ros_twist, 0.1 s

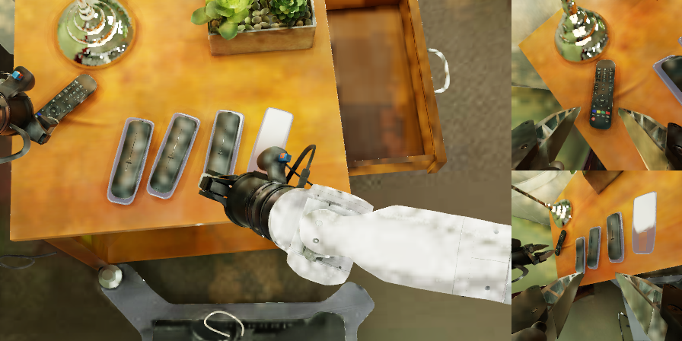R 392 45 145, 40 47 -79, -20 -80 -57, 58. L 568 369 58, 39 -17 -90, -63 -77 -13, 62. Camera 142 -6 1099, 29 -1 -96, -2 -100 0

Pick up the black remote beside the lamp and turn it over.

right_twist: {linear: {x: -0.113, y: -0.021, z: 0.145}, angular: {x: 1.20, y: 0.24, z: 0.11}}
right_gripper: {position: 0.060}
left_twist: {linear: {x: 0.009, y: -0.019, z: 0.010}, angular: {x: -0.02, y: -0.02, z: -0.04}}
left_gripper: {position: 0.062}
